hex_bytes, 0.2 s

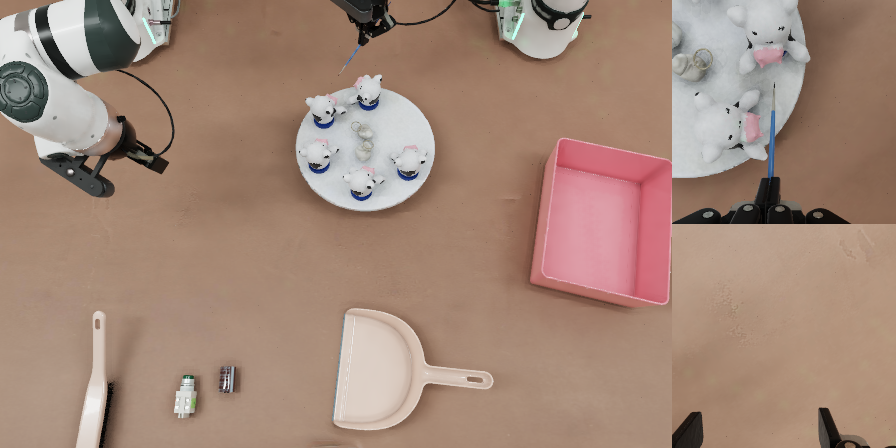R -387 828 440, 0 97 26, -84 -14 52, 78. L 38 836 709, -8 99 -9, -73 0 69, 3. Camera 1047, -2 94 34, 100 2 0

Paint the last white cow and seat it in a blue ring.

8008008008008008001F881C91881084A80B604FFF
